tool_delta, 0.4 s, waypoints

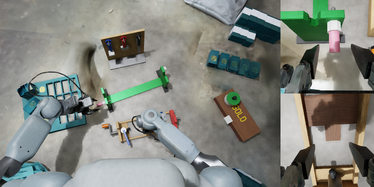R 16 1273 111, -10 99 -2, 21 1 -98, 55. L -235 1191 215, 54 82 20, 34 0 -94, 50. Camera 1329, 0 97 23, 100 0 0

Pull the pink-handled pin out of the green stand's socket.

R501502513500500500499 L500499513501500500496
